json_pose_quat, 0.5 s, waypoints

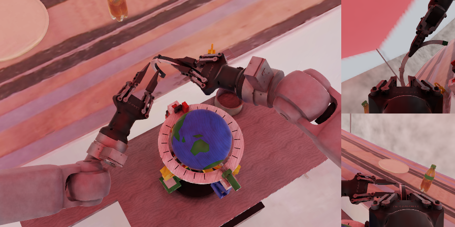R 571 104 206, 37 86 -35, 92 -30 24, 12. L 567 160 169, 92 -31 24, -11 -79 -60, 27. Camera 99 29 882, 45 8 -89, 18 -98 0
{"right": {"position": [0.571, 0.104, 0.206], "rotation": [0.248, -0.625, -0.535, -0.511], "gripper": 0.012}, "left": {"position": [0.567, 0.160, 0.169], "rotation": [0.134, -0.544, 0.294, -0.774], "gripper": 0.027}}

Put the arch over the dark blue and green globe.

{"right": {"position": [0.571, 0.104, 0.205], "rotation": [0.248, -0.625, -0.536, -0.511], "gripper": 0.000}, "left": {"position": [0.585, 0.155, 0.174], "rotation": [0.136, -0.543, 0.295, -0.775]}}
